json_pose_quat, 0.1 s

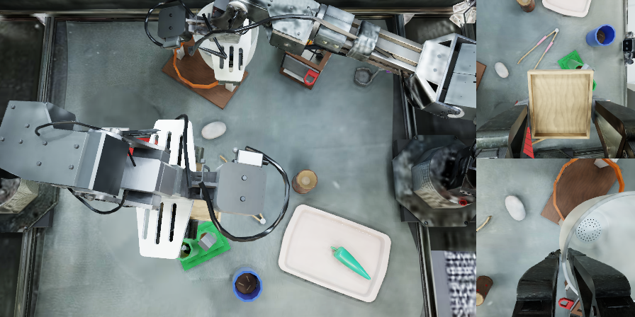R 205 -1 198, 7 14 -99, 100 -4 7, 3. L -65 44 335, -3 -27 -96, -100 9 1, 61. Camera -122 -7 845, 21 -2 -98, -1 -100 2
{"right": {"position": [0.205, -0.001, 0.198], "rotation": [0.026, -0.717, -0.692, -0.075], "gripper": 0.003}, "left": {"position": [-0.065, 0.044, 0.335], "rotation": [0.103, 0.669, -0.731, 0.088], "gripper": 0.061}}

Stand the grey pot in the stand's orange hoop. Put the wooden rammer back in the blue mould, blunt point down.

{"right": {"position": [0.212, 0.014, 0.184], "rotation": [0.042, -0.694, -0.713, -0.092], "gripper": 0.000}, "left": {"position": [-0.118, 0.022, 0.322], "rotation": [0.102, 0.629, -0.766, 0.083], "gripper": 0.050}}
